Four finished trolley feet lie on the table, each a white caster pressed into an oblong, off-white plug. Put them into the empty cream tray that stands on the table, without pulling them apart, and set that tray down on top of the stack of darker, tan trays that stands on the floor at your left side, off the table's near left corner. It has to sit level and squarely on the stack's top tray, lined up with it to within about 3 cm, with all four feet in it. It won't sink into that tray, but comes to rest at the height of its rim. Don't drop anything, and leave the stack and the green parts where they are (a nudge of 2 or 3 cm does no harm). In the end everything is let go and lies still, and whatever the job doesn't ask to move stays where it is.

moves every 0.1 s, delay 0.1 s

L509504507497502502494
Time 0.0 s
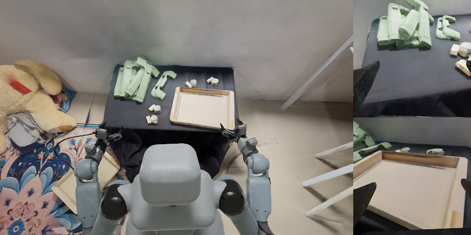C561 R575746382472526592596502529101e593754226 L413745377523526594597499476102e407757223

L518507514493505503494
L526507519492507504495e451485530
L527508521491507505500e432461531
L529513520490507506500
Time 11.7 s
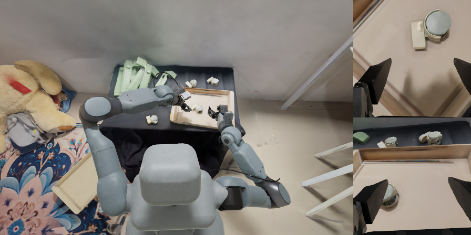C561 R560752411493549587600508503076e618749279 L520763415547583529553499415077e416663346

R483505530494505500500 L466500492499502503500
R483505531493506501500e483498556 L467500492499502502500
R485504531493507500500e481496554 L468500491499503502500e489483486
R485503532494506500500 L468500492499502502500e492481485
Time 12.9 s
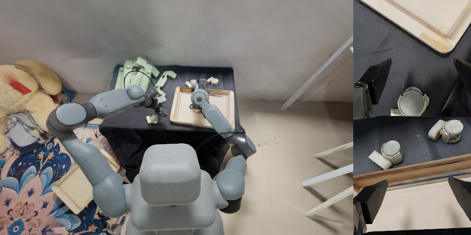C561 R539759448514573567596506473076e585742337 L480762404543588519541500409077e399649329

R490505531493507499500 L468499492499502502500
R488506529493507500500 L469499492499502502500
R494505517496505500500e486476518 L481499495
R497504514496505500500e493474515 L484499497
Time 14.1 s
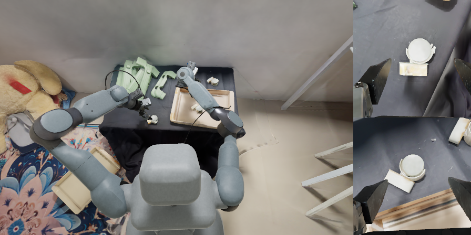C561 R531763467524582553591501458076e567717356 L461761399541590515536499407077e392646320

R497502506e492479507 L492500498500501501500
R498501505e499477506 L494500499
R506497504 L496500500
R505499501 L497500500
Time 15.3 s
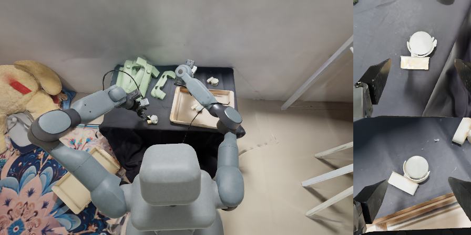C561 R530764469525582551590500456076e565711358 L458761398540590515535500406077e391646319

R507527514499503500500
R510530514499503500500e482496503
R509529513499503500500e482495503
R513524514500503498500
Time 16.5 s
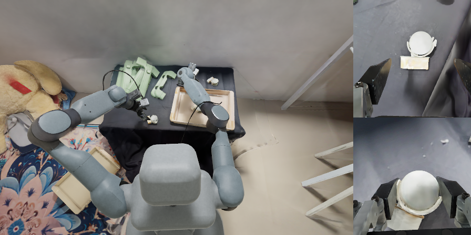C561 R535782480527582550587500451048e552711359 L458761398540590515535500406077e391646319

R499489498
R499477496
R499459497
R498450495
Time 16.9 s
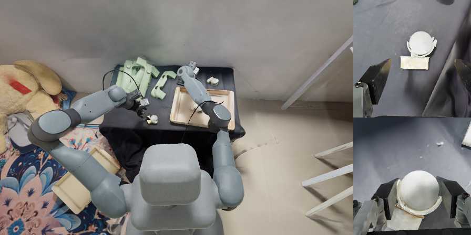C561 R536776479528583549587499451048e554709360 L458761398540590515535500406077e391646319

R497458497
R496469498
R498486498
R499494501e502492501
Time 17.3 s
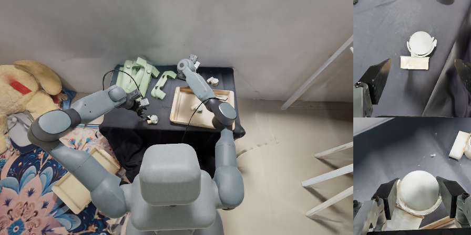C561 R535762477527583549587500451048e559704360 L458761398540590515535500406077e391646319

Re501493501
R503497501
R502498501
hold
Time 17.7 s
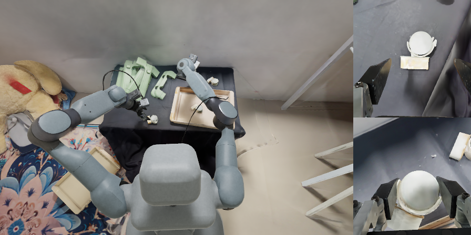C561 R535761477527583549588500452048e559703360 L458761398540590515535500406077e391646319

hold
hold
hold
R504500489500499500490
R509501479500498500490
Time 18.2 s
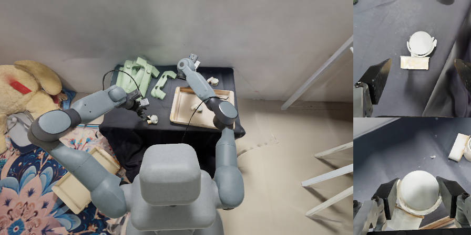C561 R535761476527582549587500451048e561703360 L458761398540590515535500406077e391646319

R512502472500496500490
R508502470500495500490
R507501469500496500490e541496487
R507501469500496500490e539491486
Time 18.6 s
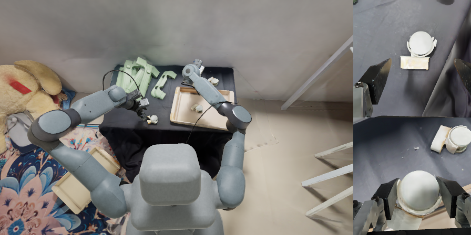C561 R541762465526583550589500454048e578706356 L458761398540590515535500406077e391646319

R512499470500496499490
R511501469500496500490
R510502468500496500490
R510502467500496500490e532491482
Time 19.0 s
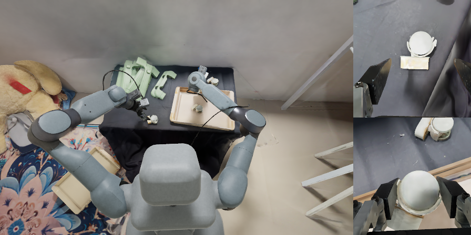C561 R546762453523583551591500458048e592704349 L458761398540590515535500406077e391646319

R510501468500496500490e530487481
R512500469500496499490
R511501469500496500490
R511502468500497500490
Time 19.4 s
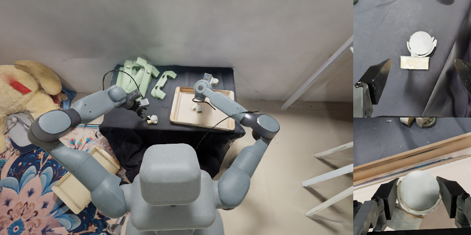C561 R552762441521583552593500463048e605701342 L458761398540590515535500406077e391646319

R511502468500497500490e525489478
R510502468500496500490e524486477
R513501469500496499490
R512503468500496499490
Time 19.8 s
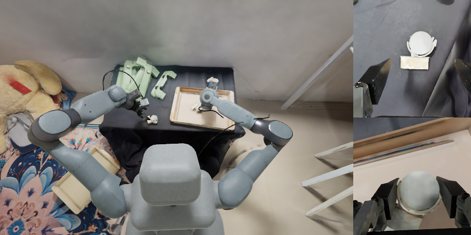C561 R557763428519583553594500466048e615698332 L458761398540590515535500406077e391646319

R510509470500496500490
R508516472500497500490
R505513482
R502515490e504496494
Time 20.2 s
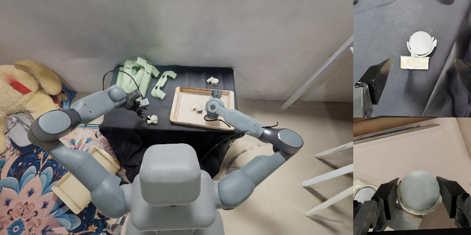C561 R561766418517582554595500470048e622698323 L458761398540590515535500406077e391646319

R502517494e503496496
R504518493
R502512495
R502511497
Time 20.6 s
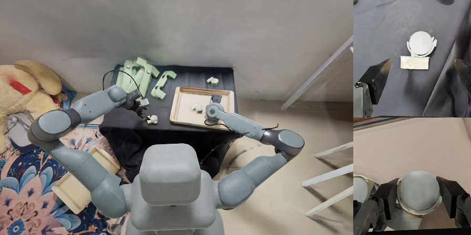C561 R562772415517582554596500470048e623698322 L458761398540590515535500406077e391646319

R501510499
R502510498
R501509499
R501509499
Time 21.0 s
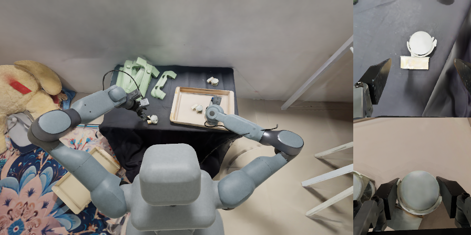C561 R562776415517582554596500471048e623699322 L458761398540590515535500406077e391646319

R501509499
R500506500e499495502
R500504500499500500518e499493502
R501501501500499500518
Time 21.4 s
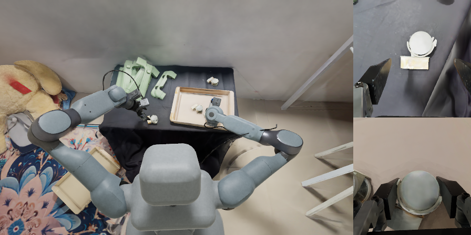C561 R562779415517583554596500470049e623699322 L458761398540590515535500406077e391646319

R501501500500500500514
R502501499
hold
hold
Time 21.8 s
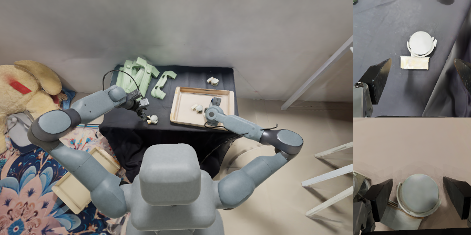C561 R562779415516583554596500471064e623697322 L458761398540590515535500406077e391646319

hold
R500487499
R500473500
R502465511501499500511
R505467517501498500511
R509478523502493500508
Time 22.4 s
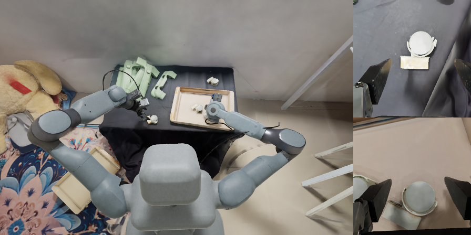C561 R562769417516583553596500472071e623695322 L458761398540590515535500406077e391646319

R509489525502488500500
R513497527501488500500
R514499531501489500500
R516500532501490500500
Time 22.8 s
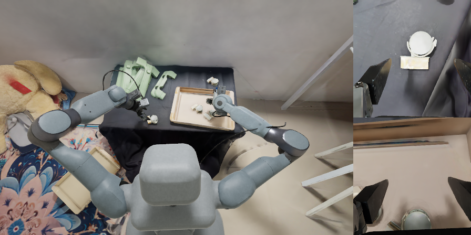C561 R565765429504581558600501492076e624694320 L458761398540590515535500406077e391646319

R516500531501490500500
R514500531501490500500
R514501532501490500500
R514501532501490500500
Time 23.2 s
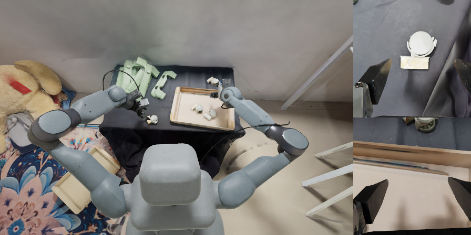C561 R569764441495580560600501507076e624693321 L458761398540590515535500406077e391646319

R515502531500490500500e489477514
R516500532501490499500e486475517
R519498532502491499500
R514499520500495499500
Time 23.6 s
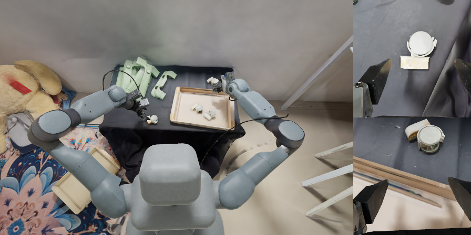C561 R572764455483579559597501526076e619686327 L458761398540590515535500406077e391646319

R512500517500496499500
R507499518501494500500e487487513
R510500517501495500500e486484513
R511499514500496499500
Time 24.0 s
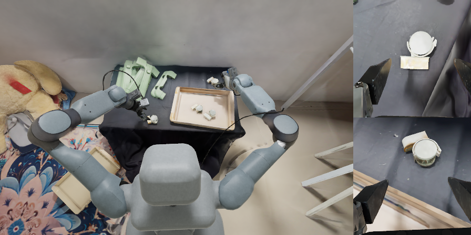C561 R574764461479579558594501533076e615684332 L458761398540590515535500406077e391646319

R509500511500498499500
R507499510501498500500
R505501507500497500500e490491508
R505502507e488489509
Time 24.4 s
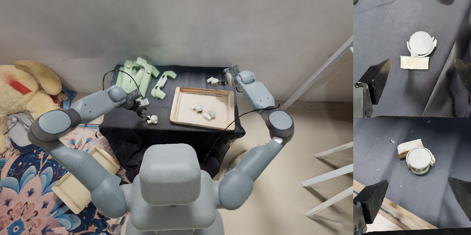C561 R576764465476578557593501537076e611682335 L458761398540590515535500406077e391646319

R506499508501498499500
R505499507
R505501505500499499500
R501502502e494494504
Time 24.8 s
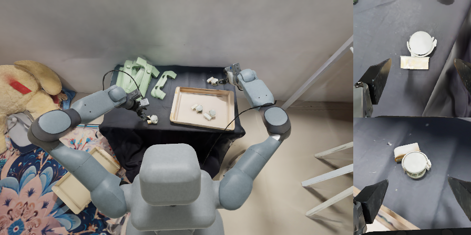C561 R578764468475578557592500540076e608679338 L458761398540590515535500406077e391646319

Re496494502
hold
hold
hold
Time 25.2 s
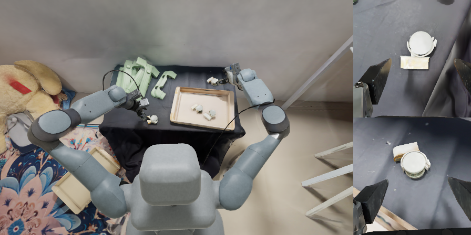C561 R578764468475579557591500540076e606679339 L458761398540590515535500406077e392646319

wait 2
R497509506 L504510501
R494518513 L509521503
R491526516 L514528502
R493526518 L516528503
R494524518 L515527503
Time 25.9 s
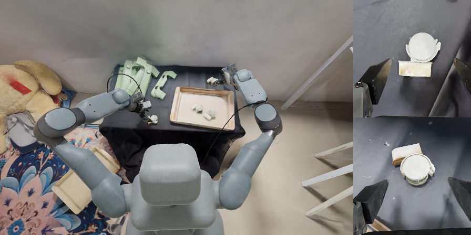C561 R575771473475579557591500541076e600683344 L461770399540591515535500407077e393649324

R495522517 L514525503e503519517
R497519515 L512521504e501519514
R497517514 L511519503
R500509508500501500460 L506510503500500500460
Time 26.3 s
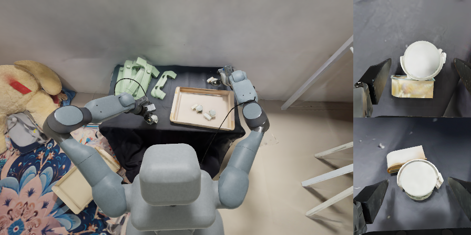C561 R571780480475579556591500541076e592691350 L466780400540591515535500406077e395656330

R501502503500501500460 L504502501500500500460
R502499501501500500468 L503498502500500500468
R501500500500500500483 L503499501500500500484
R501500500500500500483 L503499501500500499484
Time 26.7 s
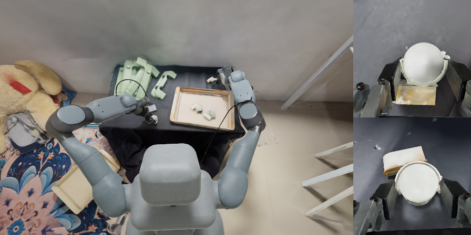C561 R571782481475578557591500541049e589693352 L466782401539591514536499407050e395657331

R501500500500500500483 L502499501500500499484
R499488498 L502487499
R499476496 L501475497
R500459496 L501460496
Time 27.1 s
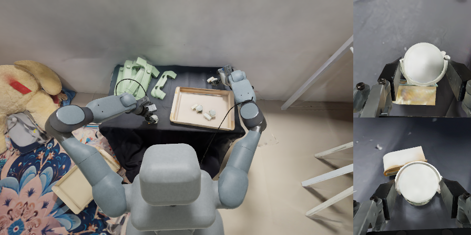C561 R572779480475579557591500541049e591691351 L467779400540591514536499407050e395655330

R500452494 L501453494
R499460495 L502459496
R499472496 L502470497
R499489496e499486498 L500486498
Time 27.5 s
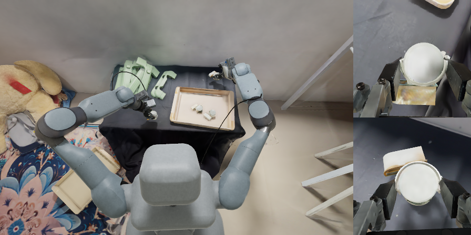C561 R572763479475578557591500540050e595681348 L467763398540591514536499407050e393648323

R501496499e497491500 L500495500
hold
hold
hold
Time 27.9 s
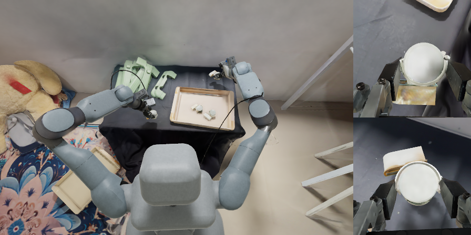C561 R572761478475578557591500540050e596678346 L467761398540590515536499407050e394647322

hold
R500499490500504500490 L512501503500502500490
R501500479500508500490 L524502506
R497502468499510501490 L533501509500504500490
R493504464499510501490 L533501510500504500490
R491503463499510501490e522486476 L534501511501504500490
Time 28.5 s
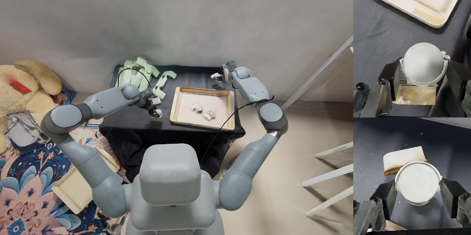C561 R575761470484578560596499527050e604674339 L477761400541591513532499405050e400647327

R493502464500510501490e518486478 L533502511501504500490
R496503464500510500490 L534502511500503500490
R497505463499511500490 L534501511500503500490e530501517
R495503463499511500490 L534501511500504500490e530502516
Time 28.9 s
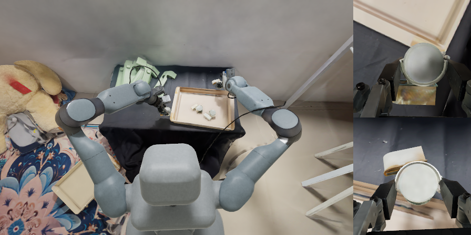C561 R575762456494578562600500509050e612671330 L490762404541591511527499404050e409648335

R495501465500510500490 L533502511500504500490
R496501465500510501490 L534502511500503500490
R496502465499511501490 L535501511501503500490
R497503467500512500490 L535501511501504500490
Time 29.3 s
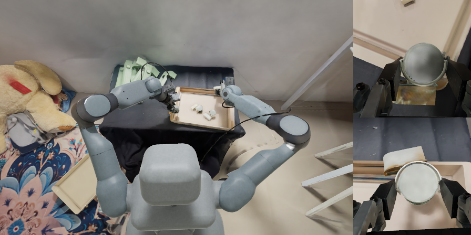C561 R575762442506578562600500491050e618670324 L504763408541591508522499402050e421650342

R496504469500513500490 L534502511500504500490
R497511472499511500490 L532508511500504500490e519522516
R497513478500507500490e505512498 L529513511500503500490e516526516
R498511486500503500490e506512497 L519509506
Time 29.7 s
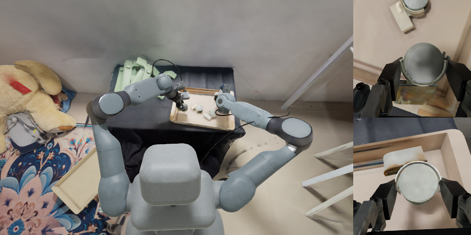C561 R576765431517578560596500474050e619671322 L517765412541591506516499401050e430656347

R498515491 L511512504
R499516494 L507517505
R500519492 L508520501
R501514494 L505514501e498515506
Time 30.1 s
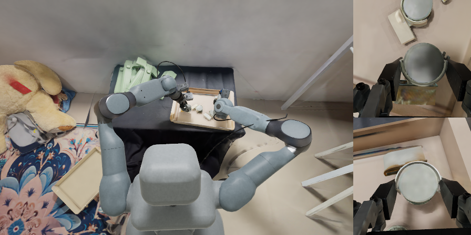C561 R575771428518578560596500472050e620674322 L522770414542591505516499401050e434662350

R501512497 L502511501e495514505
R501510499 L502509500
R501509499 L501509501
R500508500 L500508502
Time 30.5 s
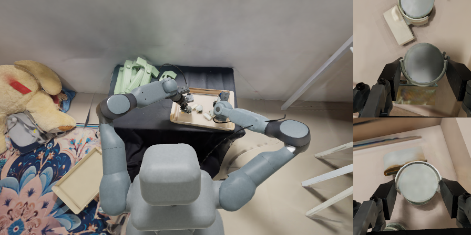C561 R575775426517578560596500472050e620676323 L523775414542591505516499401050e434666352

R500508500 L500508501
R501508500 L500508501
R501505500e502507500 L500507500
R501504500499500500516e502506499 L500505501501501500517e496507502
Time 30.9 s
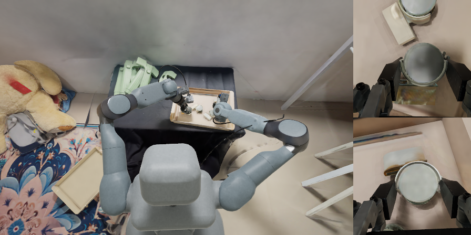C561 R575778427517578560596500472050e620677324 L523777414542591505516499401050e433668353

R501503499499500501516 L500505500501501500517e496507502
R501502500500500500513 L501502499500500499513
R501502499
hold
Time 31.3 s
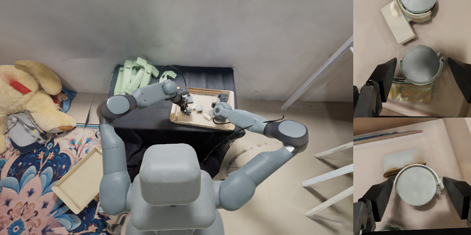C561 R575778427517578560596500472064e620678323 L523779414542590506515499401064e432669353

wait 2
R500487499 L500487500
R500474499 L500474500
R506457501 L503465495501501500478
R513450499 L505465486501502500478
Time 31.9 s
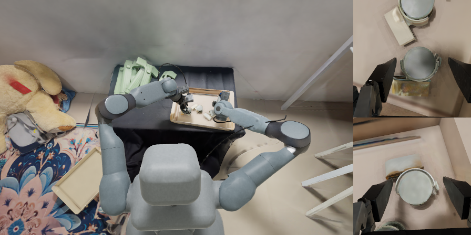C561 R576772426518579559596499472064e622677321 L523772414542590506515500401061e432666352

R519456498e517503471 L507476481502505499485
R521466496502499501500e517509471 L506487481503508499495
R522472495 L505494480504509499500
R512482498 L503496487502505500500
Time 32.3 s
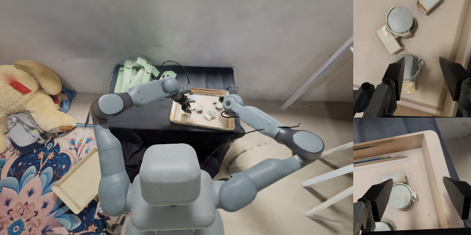C561 R584756424517578560596500473064e628677310 L525764407544590506506504400043e429660349

R513481498502499500500 L503498486502505500500
R520478495 L505497483503506499500e492498497
R524472495 L506496478503507499500
R514482498 L504497486502505500500
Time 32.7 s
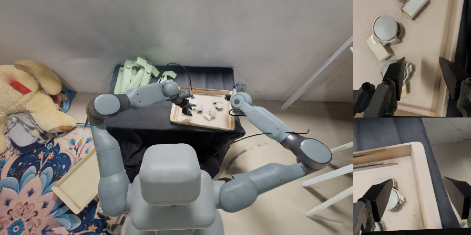C561 R591748423516578561597500475064e631678303 L527763401545589506498508400043e427658347

R514483499501499500500 L504498486501504500500
R516482496 L504497486502505499500
R518479498 L505497485502505499500
R513484498 L503497488502504500500
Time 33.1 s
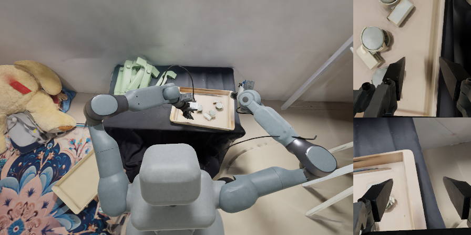C561 R597741421516577561597500476064e633679297 L529762395546589505491510401043e425656346

R511487499501500500500 L503498490502504500500
R507492500 L501498495e495503500
R506493500 L501499495501501500500e494504500
R506493499 L502499493500502499500
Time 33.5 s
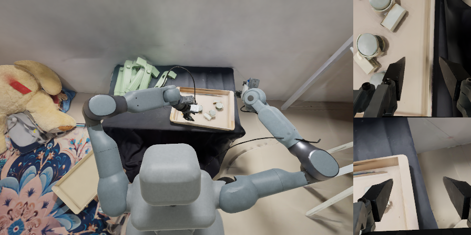C561 R600737421516577562597500476064e634680294 L530761392546588506487513402043e424656346

R506492499 L502499492501503499500
R506493499 L501499494
R506493499 L502499493501502500500
R506494499501500500500 L502498493501503500500
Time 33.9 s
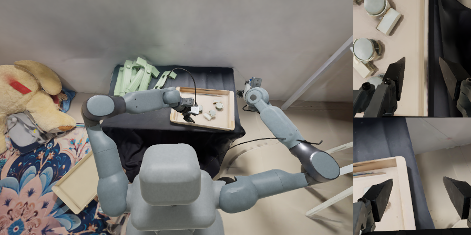C561 R603734420516577562597500476064e634681293 L531761389547588505484514402043e423656345

R505495500 L501498495
R502497500 L501499498
R500498500e500495498
Re500495498
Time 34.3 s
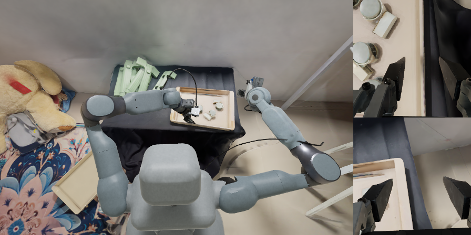C561 R604733420516576563597500476064e635681292 L531761387547588505482515403043e423656345

hold
hold
hold
hold
